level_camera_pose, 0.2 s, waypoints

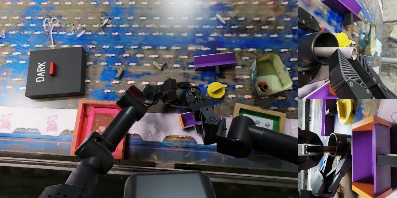R 121 910 296, -16 64 75, -98 1 -22, 18. L 136 1000 313, 89 46 6, 7 0 -100, 72. Camera 1015, -8 95 29, 100 8 0
R530727324484564575402501478018 L534750328589546506507500400072

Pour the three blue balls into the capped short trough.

R534728323484564575402500479000 L534750328589546506507500400031
